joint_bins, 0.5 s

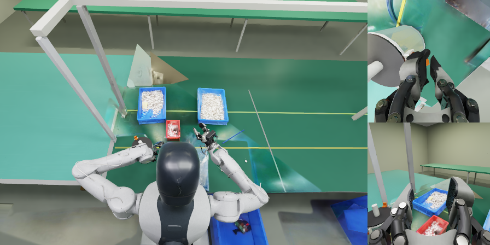R joints -62 -34 56 -117 -34 -2 -16, 482 -124 464, 68 62 38, 67 -74 0, 54. L joints 5 -28 -2 -128 22 6 -71, 355 177 230, 29 -12 -95, -85 -48 -20, 0. Camera -108 -20 1408, 55 -1 -84, 2 -100 2

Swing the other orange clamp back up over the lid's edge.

128 128 128 128 128 128 128 115 130 129 135 123 136 128 127 0
